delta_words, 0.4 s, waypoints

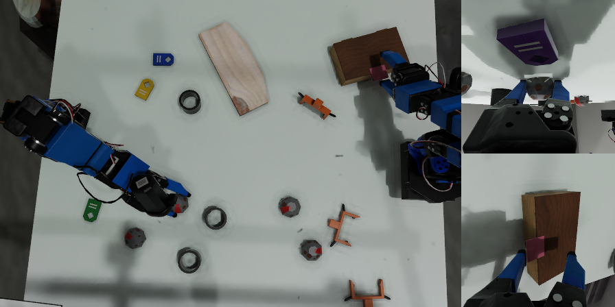R 285 664 253, -14 82 55, -19 -57 80, 46. L -99 708 25, 63 64 -44, 57 0 82, 36. Camera 722, 0 99 16, 100 0 0

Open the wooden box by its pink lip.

R left 2 down 15 near 6 tipaway 2 close 1 L right 1 up 31 near 1 tipnear 1 tipright 1 close 36
